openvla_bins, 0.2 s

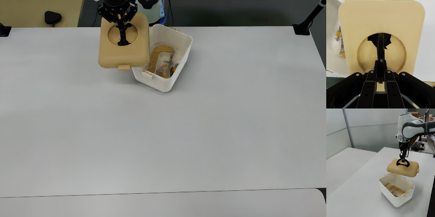R -147 -295 782, 0 40 92, -100 6 -3, 11. Camera 852, 2 -41 -91

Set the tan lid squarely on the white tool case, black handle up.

151 132 132 128 137 146 0
